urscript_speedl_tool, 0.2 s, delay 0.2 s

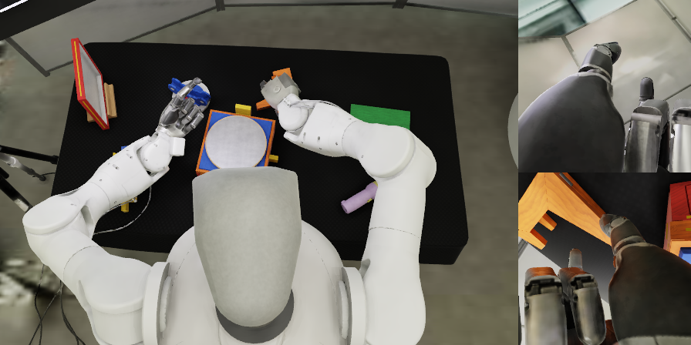R 46 1156 609, 9 92 39, 35 34 -87, 42, tips -46 -71 200, -43 -122 201, -22 -79 98, -2 -81 91, 17 -86 81. L -170 996 557, 59 -75 32, 39 60 70, 45, tips -47 71 197, -46 124 197, -24 80 97, -4 80 92, 15 86 82. Camera 1218, 0 95 31, 100 0 0

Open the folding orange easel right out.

speedl(in_tool([0.000, -0.001, 0.060, 0.00, 0.00, 0.00]), a=5) # right
rq_move(136) # right
set_thumb([0.000, 0.000, 0.000]) # right
set_index([0.000, 0.000, 0.000]) # right
set_middle([0.000, 0.000, 0.000]) # right
set_ring([0.000, 0.000, 0.000]) # right
set_little([0.000, 0.000, 0.000]) # right
speedl(in_tool([0.000, 0.000, 0.000, 0.00, 0.00, 0.00]), a=5) # left
rq_move(129) # left
set_thumb([0.000, 0.000, 0.000]) # left
set_index([0.000, 0.000, 0.000]) # left
set_middle([0.000, 0.000, 0.000]) # left
set_ring([0.000, 0.000, 0.000]) # left
set_little([0.000, 0.000, 0.000]) # left
